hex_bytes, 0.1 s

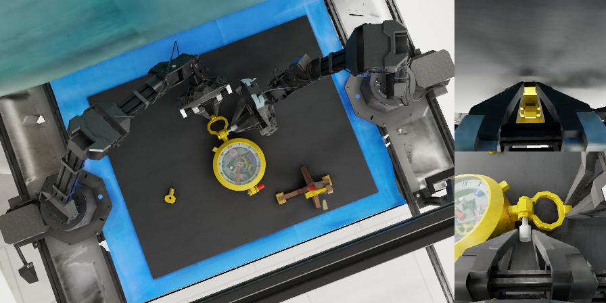R 21 1311 175, -71 49 -51, -45 24 86, 13. L -50 1332 210, 25 83 -50, 88 2 47, 13. Camera 1361, 0 100 8, 100 0 0

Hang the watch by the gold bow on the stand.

80E80581B800800800FFF800800800800800800FFF
